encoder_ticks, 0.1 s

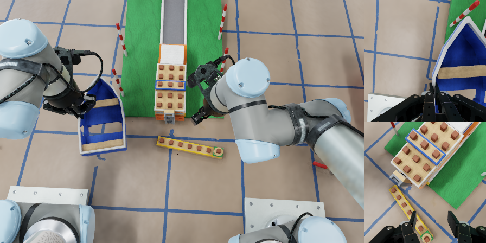R joints 106 -105 133 -133 -83 -26, 339 -103 166, 20 19 -96, 67 -74 -1, 59. L joints -90 -62 -128 -80 90 -9, 291 241 216, 0 0 -100, 15 -99 0, 6. Camera -4 -44 900, 39 1 -92, 5 -100 1
3256,853,3566,539,1100,1756,59,1024,1345,594,1136,3069,1945,6

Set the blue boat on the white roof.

3226,826,3602,525,1125,1684,60,976,1337,611,1127,3069,1882,0
